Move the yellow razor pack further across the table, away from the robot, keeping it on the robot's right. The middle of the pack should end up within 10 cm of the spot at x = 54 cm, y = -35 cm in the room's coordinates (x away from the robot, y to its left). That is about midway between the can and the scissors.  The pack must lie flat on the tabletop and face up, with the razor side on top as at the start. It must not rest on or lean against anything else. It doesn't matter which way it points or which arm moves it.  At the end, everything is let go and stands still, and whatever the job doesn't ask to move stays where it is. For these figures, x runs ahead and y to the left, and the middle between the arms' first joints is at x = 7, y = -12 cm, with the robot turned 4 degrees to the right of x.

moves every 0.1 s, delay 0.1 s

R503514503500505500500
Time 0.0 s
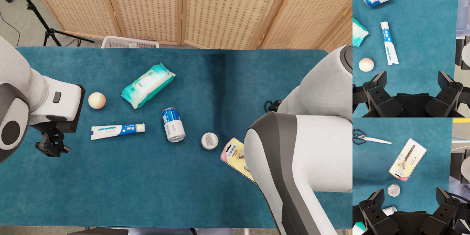C568 R561643292502600499498499400085e556557175 L439643298502600498494498400085e431557181

R507529506500509500500
R507529506500507500500
R506526506501507500500
R505525506501510500500
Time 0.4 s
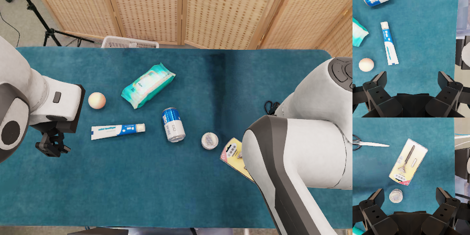C568 R563652294502600499488499401085e556555180 L439643298502600498494498400085e431557181

R507536506500511500500
R505527506500507500500
R504522506501507500500
R505525505501509501500
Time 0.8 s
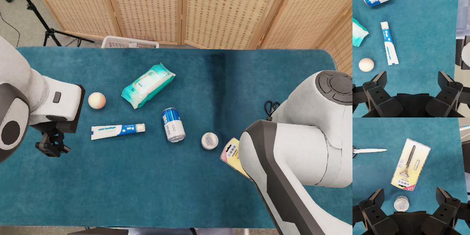C568 R566664296501600499475499403085e555552188 L439643298502600498494498400085e431557181

R507538505500510501500
R505528505500507500500
R503523505501507500500
R503526504501510500500
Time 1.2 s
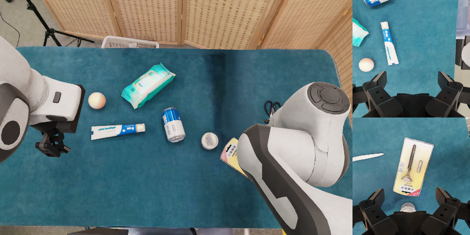C568 R568675297500600499463499407085e556550199 L439643298502600498494498400085e431557181

R505537504500510500500
R504528504500507500500
R502518504500506500500
R501514502500506500500
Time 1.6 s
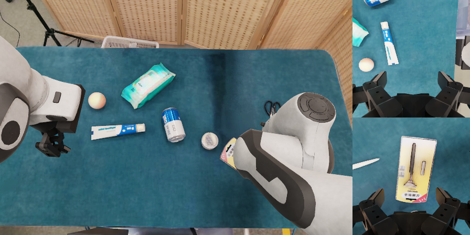C568 R569687298500600499452499412085e557549211 L439643298502600498494498400085e431557181

R501518502500505500500
R501516502501504500500
R501511501501503500500
R500509500500503500500
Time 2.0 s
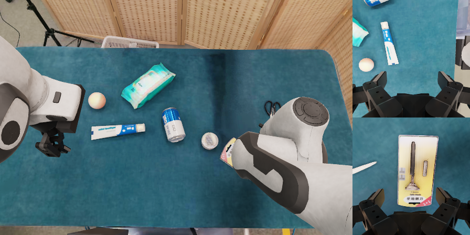C568 R569693299500600500446500416085e558550217 L439643298502600498494498400085e431557181

R500509501
R501508502500502500500
R501507502500503500500
R501507501
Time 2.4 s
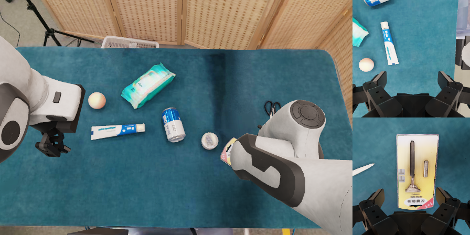C568 R570696299500600500443500418085e559550221 L439643298502600498494498400085e431557181

R500505501
R501503501
hold
hold
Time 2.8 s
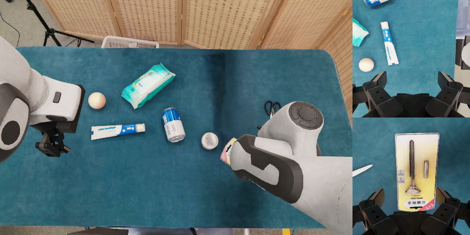C568 R570698299500600499442499418085e559550223 L439643298502600498494498400085e431557181

hold
R499512500500501500460
R498521499500501500460
R497524499500500500460
R499517499501500500460
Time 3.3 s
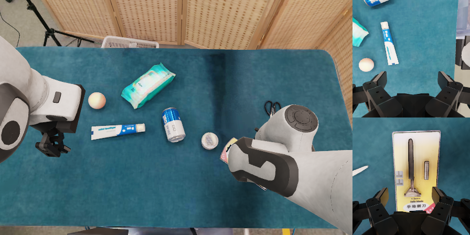C568 R569704298500600499442499419068e560551229 L439643298502600498494498400085e431557181

R499511500501500500465
R499510499500500500474
R500509500500500500484
R500507501500500499493
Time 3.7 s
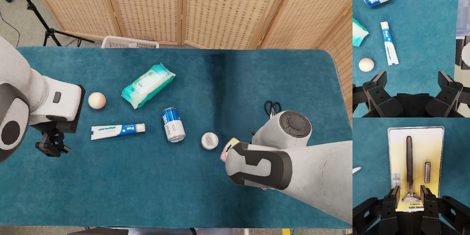C568 R568709298499600500442499419031e562553235 L439643298502600498494498400085e431557181

R501507501
R500508500
R501505501
R500503501
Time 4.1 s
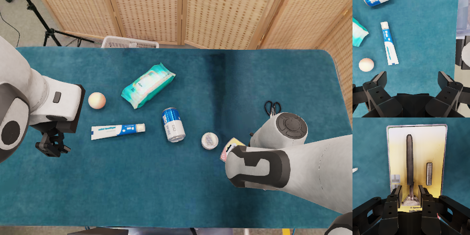C568 R569712298500600500442500419028e562554239 L439643298502600498494498400085e431557181

R500502501
R500502500500500500473
R500501500500500500473
R501500500500500500476
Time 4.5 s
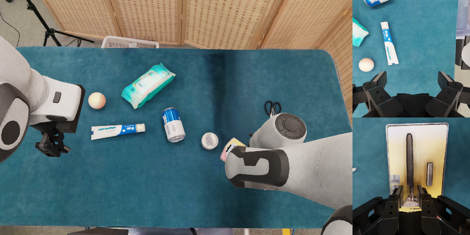C568 R568712298500600500442500419020e563555240 L439643298502600498494498400085e431557181

R501500500500500500485
R501500500500500500489
R501500500500500500489
R501490500500500500489
R500479501
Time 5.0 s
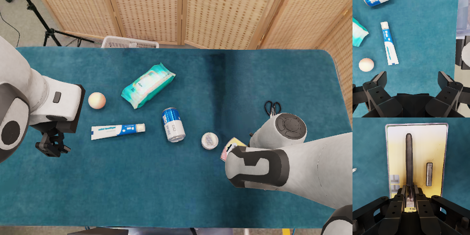C568 R569712298500600500442500419011e562554238 L439643298502600498494498400085e431557181

R498464503
R496458504
R492468515
R488479525
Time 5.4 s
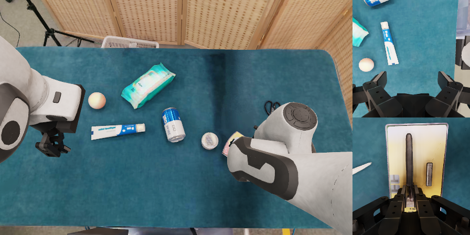C568 R568698301500600500442501419011e559551226 L439643298502600498494498400085e431557181

R485488530
R486494530
R486497531
R485502533
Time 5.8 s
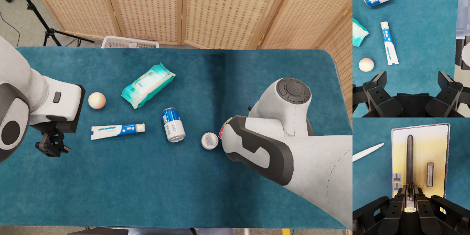C568 R562693313500600500442500419011e559551228 L439643298502600498494498400085e431557181

R491501520
R492501519
R490502524
R484505535
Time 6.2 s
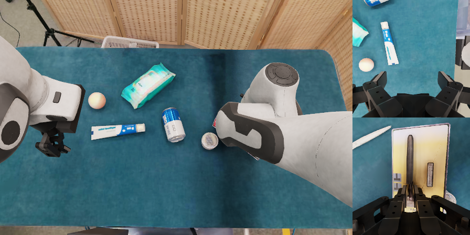C568 R558694322500600500442500419011e559553236 L439643298502600498494498400085e431557181

R490504522
R493509517
R492514519
R488520527
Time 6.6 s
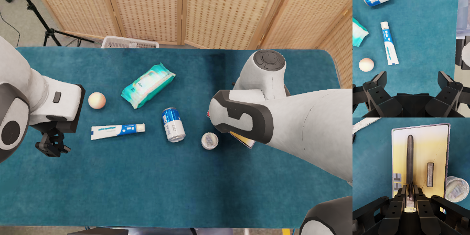C568 R554697332500600500442500419011e559557245 L439643298502600498494498400085e431557181

R492514519
R499511508
R500512502
R498517502
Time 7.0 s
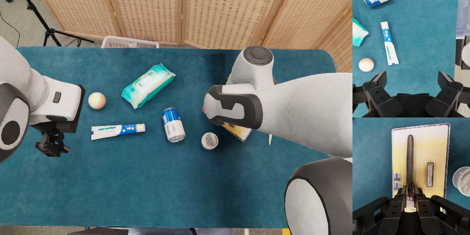C568 R551703338500600499442500419011e559562254 L439643298502600498494498400085e431557181

R498515504
R499509504
R500505502
R500507501
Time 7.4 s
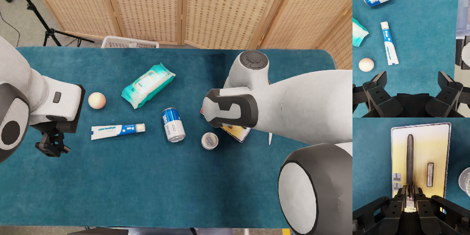C568 R550708339500600499442500419011e559564258 L439643298502600498494498400085e431557181

R500508501
R500509500
R500509500
R500509500
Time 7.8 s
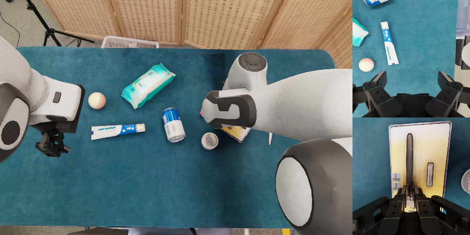C568 R550710339500600500442500419011e559565259 L439643298502600498494498400085e431557181

R500507500
R501505500
R501502500
R500502500
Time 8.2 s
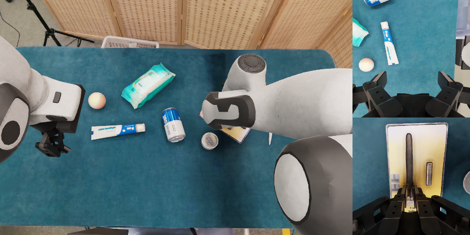C568 R550712339500600500442500419011e559566260 L439643298502600498494498400085e431557181

R500502500
R500502500
R500502500
R500502500
R500502500
R500502500
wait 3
R500502500500500500517
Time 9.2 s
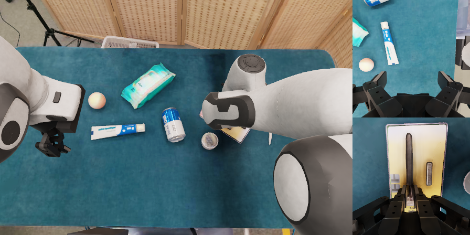C568 R550712339500600500442500419011e559566260 L439643298502600498494498400085e431557181

R500502500500500500517
R500499500500500500517
R500493501500500500509
R500474501500500500540
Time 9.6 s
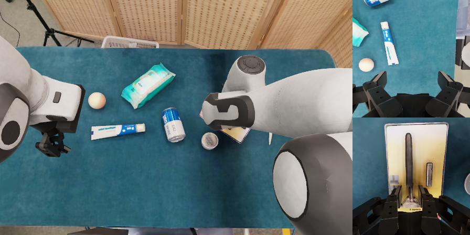C568 R550713339500600500442500419028e559566260 L439643298502600498494498400085e431557181

R500459499500500500540
R499446498500500501540
R499446496499500501540
R499470497499500501536
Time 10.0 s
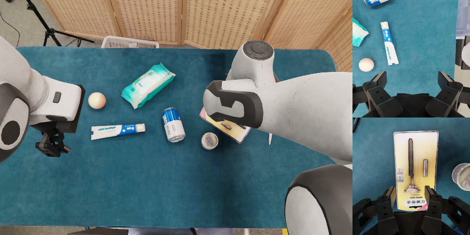C568 R550696340500600500442500419053e559560251 L439643298502600498494498400085e431557181

R499492499500500500527
R499505499500500500519
R500502500500500500510
R500496500
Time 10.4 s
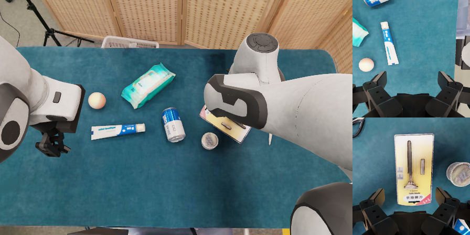C568 R550692340500600500442500419085e558558247 L439643298502600498494498400085e431557181

R500496499
R500498499
R500498499
R500498499
R500498499
R500498499
R500498499
hold
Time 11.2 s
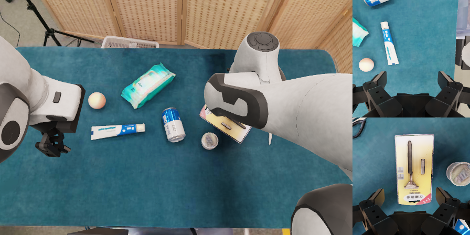C568 R550691340500600500441500419085e558558247 L439643298502600498494498400085e431557181

hold
hold
hold
hold
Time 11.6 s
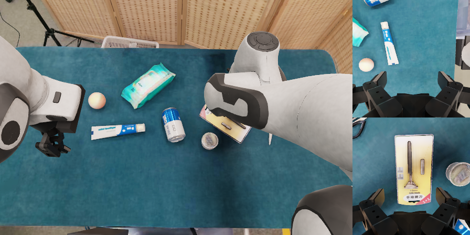C568 R550691339500600499441500419085e558558246 L439643298502600498494498400085e431557181

hold
hold
hold
hold
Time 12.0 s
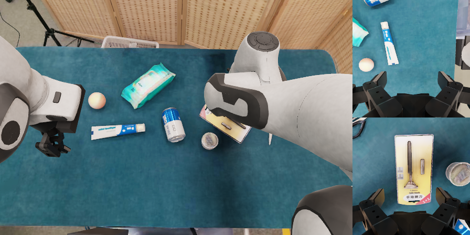C568 R550691339500600499442500419085e558558246 L439643298502600498494498400085e431557181

hold
hold
hold
hold
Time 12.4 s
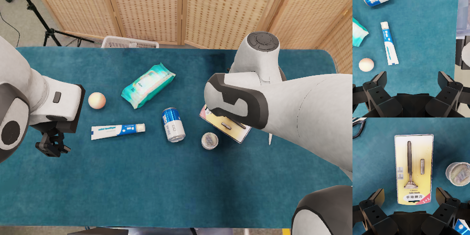C568 R550691339500600499442500419085e558558246 L439643298502600498494498400085e431557181

done
